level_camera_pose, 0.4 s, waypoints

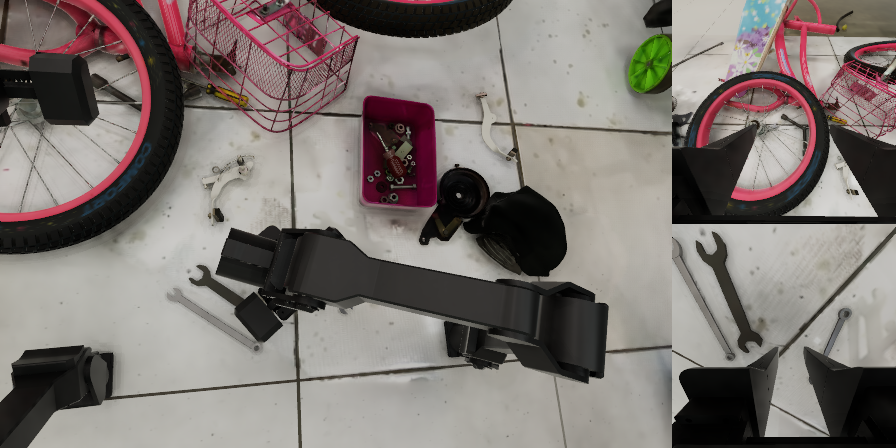R 68 639 43, 0 100 0, 74 0 68, 29. L -253 430 253, -5 67 74, 100 -1 7, 86. Camera 702, 21 95 22, 98 -21 0
R517660261500600500574500568029 L437608313495567574600499507086

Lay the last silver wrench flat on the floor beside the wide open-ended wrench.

R534660266500600500587500550029 L437608313495566575600500507086
